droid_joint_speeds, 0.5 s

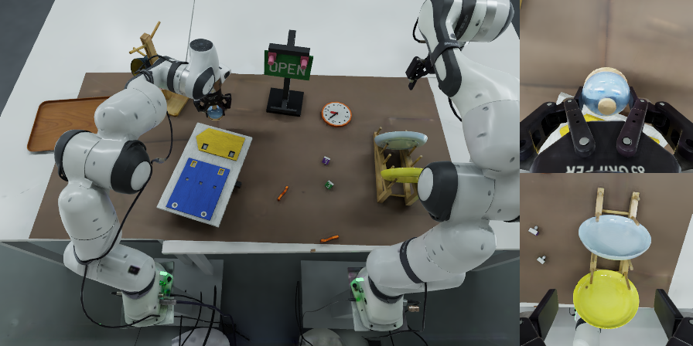R joints -2 2 -7 -84 -1 78 -10, 513 -494 370, -16 1 -99, 3 -100 -1, 88. L joints -23 19 -6 -100 2 120 -32, 605 190 107, 0 0 -100, 15 -99 0, 62. Camera -168 -4 1145, 44 1 -90, 2 -100 0

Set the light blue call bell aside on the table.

[0.00, 0.00, 0.00, 0.00, 0.00, 0.00, 0.00, 0.00, 0.02, 0.31, 0.02, 0.22, 0.02, 0.08, 0.02, 0.76]
